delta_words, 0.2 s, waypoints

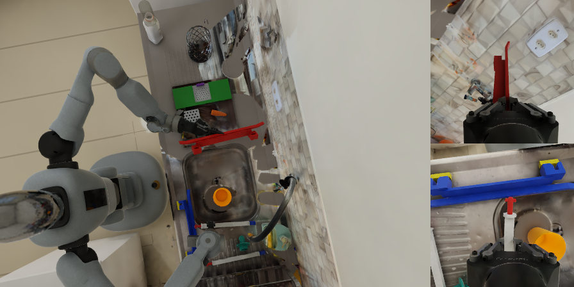R 0 1386 -255, 3 100 6, -4 -6 100, 18. L 41 1208 154, 95 -23 -23, 1 -70 72, 7. Camera 1456, 1 100 9, 100 -1 0

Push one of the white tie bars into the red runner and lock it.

R left 6 up 31 away 50 tipaway 2 cw 15 tipleft 8 close 18 L near 1 tipaway 0 close 7
